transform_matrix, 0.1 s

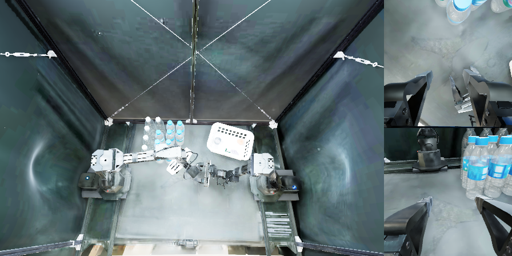R 54 -5 102, 12 99 -1, 99 -12 1, 63. L 58 62 217, 0 1 -100, 77 -64 -1, 47. Camera -230 13 1252, 45 -1 -90, 1 -100 2
right matrix: -0.009 0.992 0.123 0.054 0.013 -0.123 0.992 -0.005 1.000 0.011 -0.012 0.102; gripper: 0.063
left matrix: 0.635 0.772 -0.002 0.058 0.772 -0.635 0.007 0.062 0.004 -0.006 -1.000 0.217; gripper: 0.047

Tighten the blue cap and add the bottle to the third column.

right matrix: -0.010 0.992 0.123 0.054 0.012 -0.123 0.992 -0.005 1.000 0.011 -0.011 0.102
left matrix: 0.636 0.771 -0.001 0.056 0.771 -0.636 0.005 0.063 0.003 -0.004 -1.000 0.218
